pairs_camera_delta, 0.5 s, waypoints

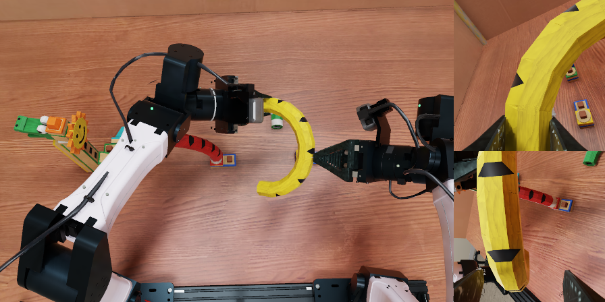R 177 13 675, -77 -6 63, 63 2 77, 55. L 72 -86 724, 93 -3 37, -1 99 10, 28. Camera 908, -1 -34 -94

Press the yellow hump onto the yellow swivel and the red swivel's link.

R: position x=-1 y=+0 z=-5 rotation rx=+0.5 ry=-0.8 rz=-0.2 grip=-1 | L: position x=+2 y=+10 z=+19 rotation rx=-3.8 ry=+0.3 rz=+2.0 grip=-28
